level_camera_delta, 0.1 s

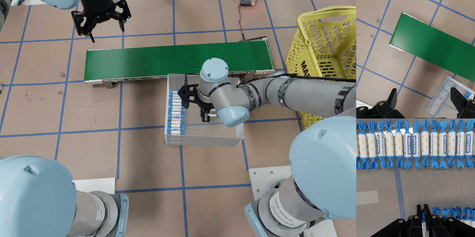R 96 879 393, -1 100 0, 4 0 100, 9. L -210 554 503, -5 100 -2, 88 5 48, 89. Camera 897, -1 92 39, 100 1 0

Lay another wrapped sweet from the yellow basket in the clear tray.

R500499501500500500512 L500500500500500500501
